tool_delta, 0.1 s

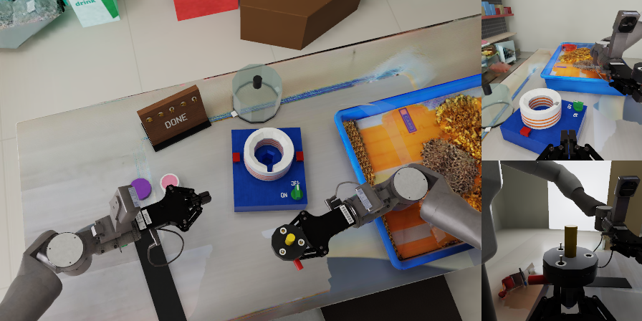R 82 820 145, -89 -1 -45, -45 0 89, 20. L -66 818 240, 91 13 40, 41 -1 -91, 1. Camera 985, 0 93 36, 100 0 0

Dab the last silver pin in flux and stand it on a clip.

R500500500500500500480 L537536519485502503499
